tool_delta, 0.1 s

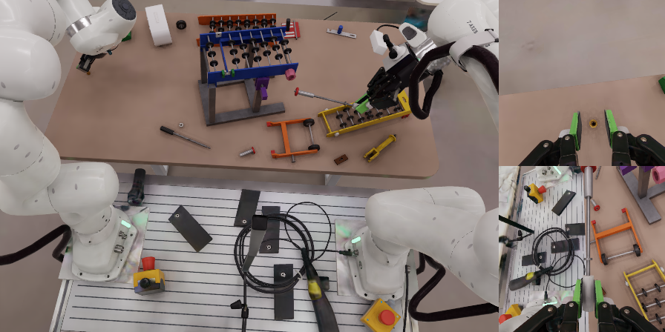R 294 782 510, -61 77 -21, 10 34 94, 14. L -527 957 778, -64 77 10, 16 0 99, 30. Camera 1010, 1 92 40, 100 -1 0

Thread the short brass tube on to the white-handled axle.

R500500500500500500486 L484500520500500500501
